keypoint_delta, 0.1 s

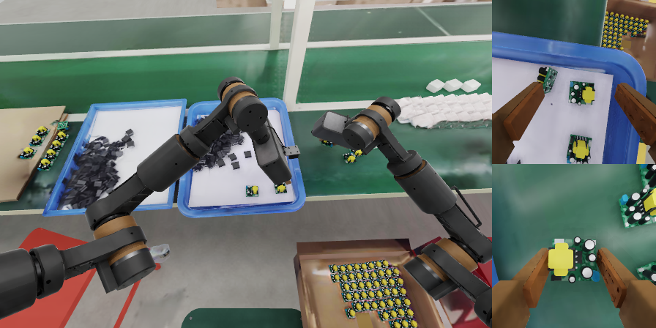R 251 548 468, -4 88 48, 94 19 -28, 34. L 98 511 332, 44 90 0, 16 -7 -98, 54. Base. Head 0 55. Camera 596, 0 82 57, 100 0 0

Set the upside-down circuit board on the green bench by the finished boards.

R496507499522502502502493510 L502503496492504506496501498 B500500500 E500499
